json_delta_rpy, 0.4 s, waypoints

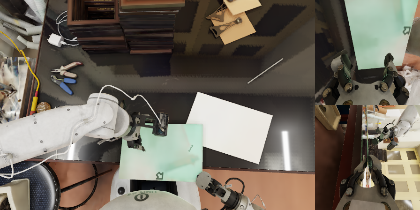R 119 -187 26, 62 78 0, 0 0 100, 3. L 290 -6 72, -17 -37 -91, -98 18 10, 95. Camera 252 -47 775, 19 -2 -98, -9 -100 0

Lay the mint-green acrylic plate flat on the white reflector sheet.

{"right": {"position": {"x": -8.2, "y": -54.4, "z": -2.7}, "rotation": {"roll": -0.2, "pitch": 0.3, "yaw": -4.6}, "grip": 0.00}, "left": {"position": {"x": -22.5, "y": -46.4, "z": 0.5}, "rotation": {"roll": -4.7, "pitch": -1.3, "yaw": -2.6}, "grip": 1.00}}
